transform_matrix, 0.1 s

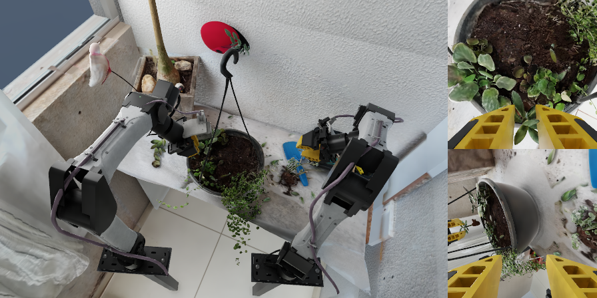R 330 -270 166, 15 79 -59, -12 -58 -81, 39. L 299 65 191, 9 -54 -84, -99 -16 0, 18. Camera -134 -42 861, 54 3 -84, 6 -100 1
right matrix: 0.981 -0.120 0.153 0.330 -0.195 -0.579 0.792 -0.270 -0.006 -0.806 -0.592 0.166; gripper: 0.039
left matrix: 0.134 -0.987 0.091 0.299 -0.828 -0.162 -0.537 0.065 0.545 -0.003 -0.839 0.191; gripper: 0.018

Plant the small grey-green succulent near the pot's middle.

right matrix: 0.981 -0.120 0.153 0.330 -0.195 -0.579 0.792 -0.270 -0.007 -0.806 -0.591 0.166; gripper: 0.040
left matrix: 0.147 -0.985 0.094 0.299 -0.817 -0.174 -0.550 0.066 0.558 0.004 -0.830 0.194; gripper: 0.016
